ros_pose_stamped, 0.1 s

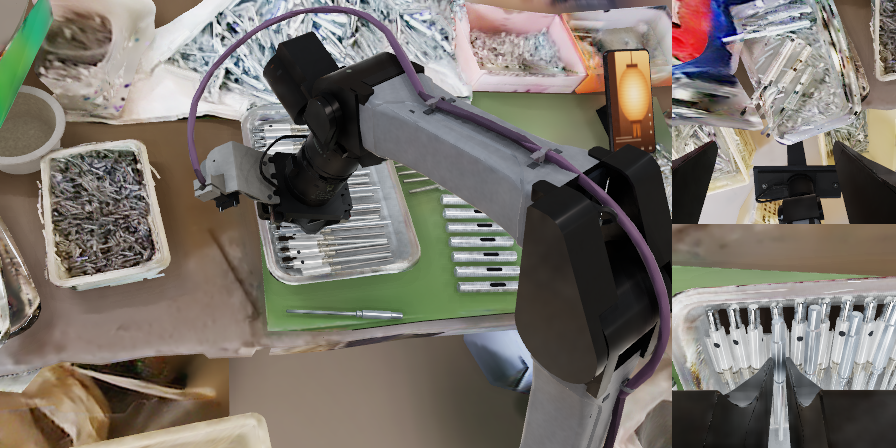R 338 -108 43, -2 25 -97, 100 9 0, 9. L 278 354 296, 46 -1 -89, -1 -100 0, 87. Camera -3 10 703, 45 -20 -87, -9 -98 18
right_pose: {position: {x: 0.3378, y: -0.1080, z: 0.0430}, orientation: {x: -0.670, y: -0.732, z: -0.085, w: 0.095}}
right_gripper: {position: 0.0087}
left_pose: {position: {x: 0.2778, y: 0.3541, z: 0.2956}, orientation: {x: 0.972, y: -0.007, z: 0.234, w: 0.002}}
left_gripper: {position: 0.0870}

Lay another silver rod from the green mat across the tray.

right_pose: {position: {x: 0.3386, y: -0.1087, z: 0.0447}, orientation: {x: -0.670, y: -0.732, z: -0.085, w: 0.094}}
right_gripper: {position: 0.0235}
left_pose: {position: {x: 0.2778, y: 0.3541, z: 0.2956}, orientation: {x: 0.972, y: -0.007, z: 0.235, w: 0.002}}
